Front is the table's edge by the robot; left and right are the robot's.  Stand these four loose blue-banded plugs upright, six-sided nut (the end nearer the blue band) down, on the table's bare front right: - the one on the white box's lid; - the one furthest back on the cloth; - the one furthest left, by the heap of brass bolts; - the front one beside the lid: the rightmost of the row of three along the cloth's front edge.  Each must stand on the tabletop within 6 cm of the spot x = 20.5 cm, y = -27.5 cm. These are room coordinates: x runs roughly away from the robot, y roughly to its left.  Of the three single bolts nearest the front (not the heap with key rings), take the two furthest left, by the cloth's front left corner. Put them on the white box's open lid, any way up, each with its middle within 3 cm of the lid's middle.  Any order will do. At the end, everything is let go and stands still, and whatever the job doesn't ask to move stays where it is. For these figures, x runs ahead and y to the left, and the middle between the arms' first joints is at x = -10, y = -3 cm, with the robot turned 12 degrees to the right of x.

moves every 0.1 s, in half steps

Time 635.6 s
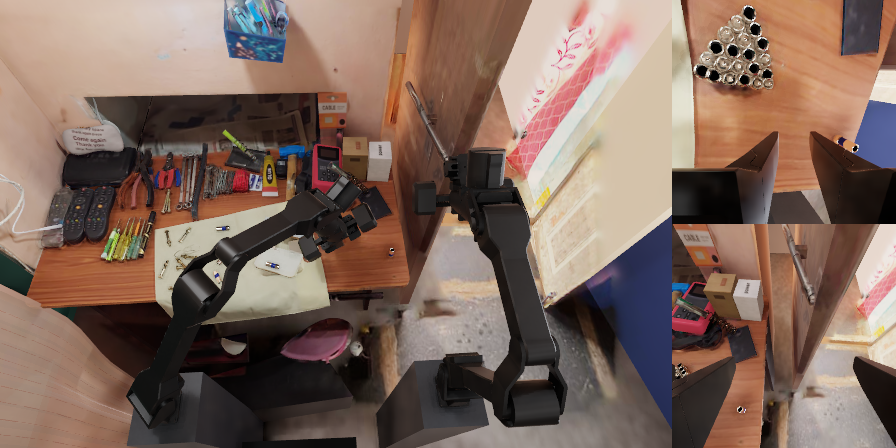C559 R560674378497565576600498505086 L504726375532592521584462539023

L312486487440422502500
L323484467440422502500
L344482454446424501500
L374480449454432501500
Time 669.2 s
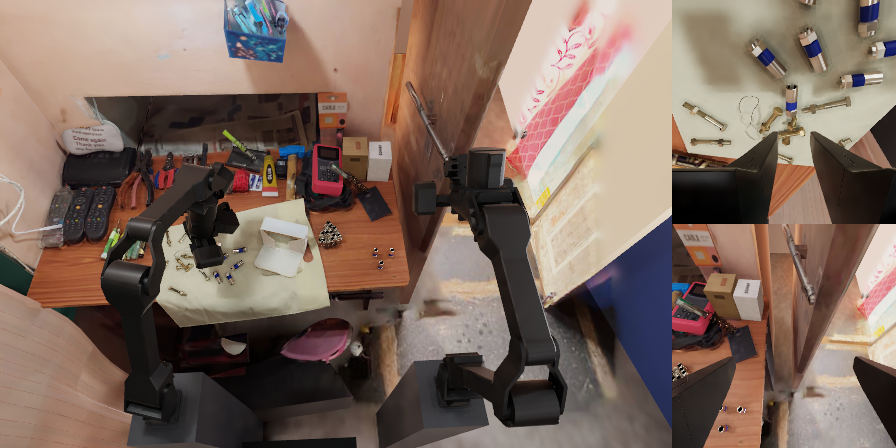C559 R560674378497565576600498505086 L416729368469594486541500409023

L501520502
L501520502
L501524502
L500520500
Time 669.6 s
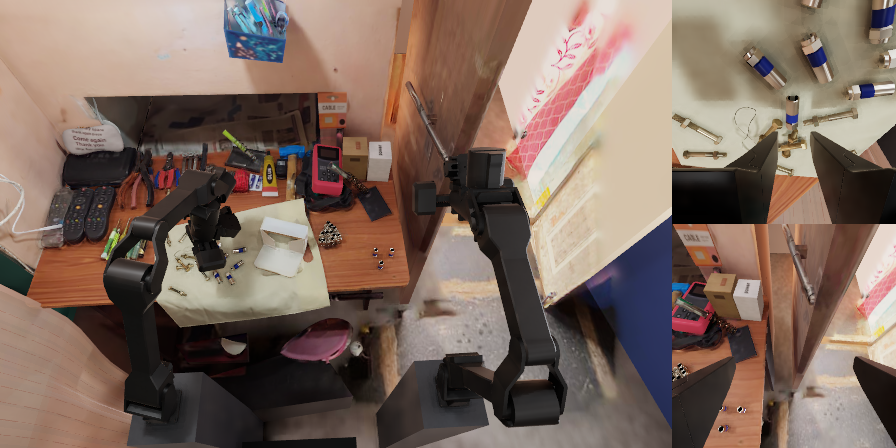C559 R560674378497565576600498505086 L416733368469594486541501409023

L500520502
L500524502
L498520500
L500518500
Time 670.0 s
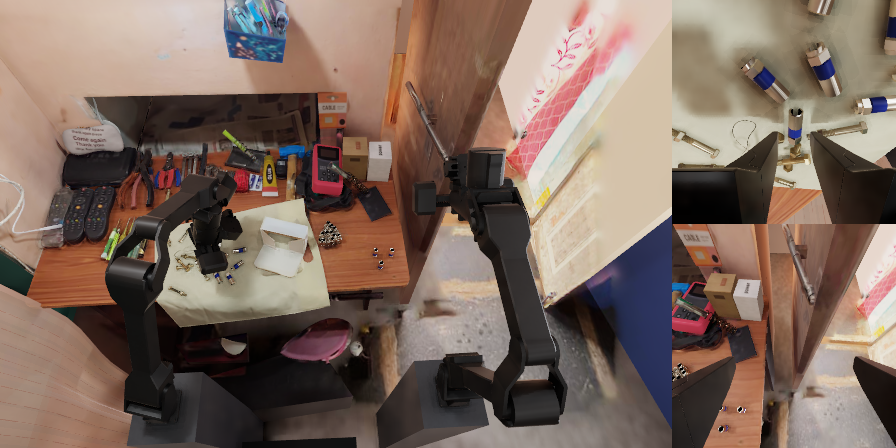C559 R560674378497565576600498505086 L416737368469594487541501409023

L500520500
L500522500
L500518502
L500512500
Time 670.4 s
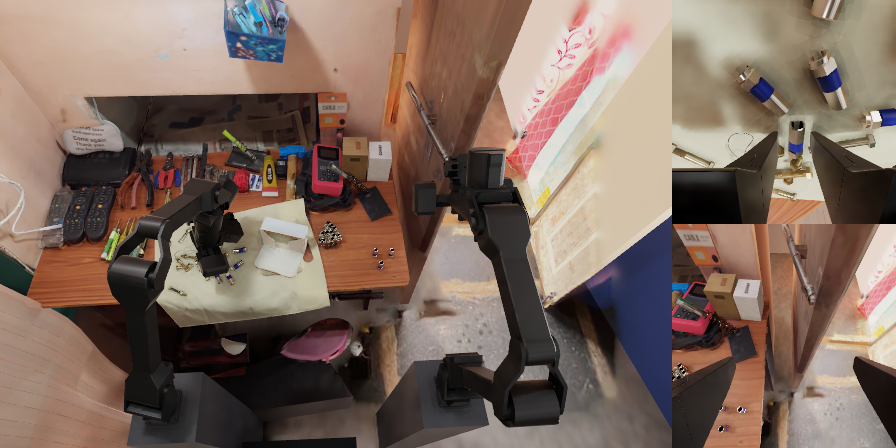C559 R560674378497565576600498505086 L416740369469594487541501409023

L498508500
L500506500500498498495
L500504500500500498495
L500502498500500500492
